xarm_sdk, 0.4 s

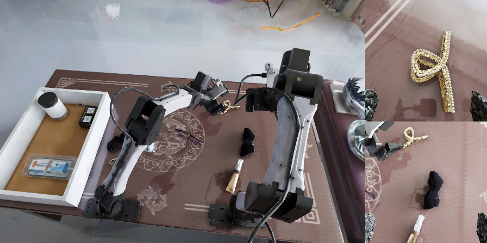R 281 -277 313, 49 -1 -87, -2 -100 0, 94. L 486 -178 59, 32 -68 -66, -90 -44 0, 86. Camera -158 -44 858, 55 3 -83, 5 -100 -1
right.set_servo_cartesian([281.0, -277.0, 313.3, 179.7, -29.3, -0.7])
right.set_gripper_position(850)
left.set_servo_cartesian([486.2, -178.3, 58.6, 179.7, -48.7, -64.0])
left.set_gripper_position(774)

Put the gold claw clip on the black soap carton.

right.set_servo_cartesian([281.0, -276.8, 313.4, 179.8, -29.3, -0.7])
left.set_servo_cartesian([491.9, -194.0, 48.3, 179.3, -48.6, -64.0])
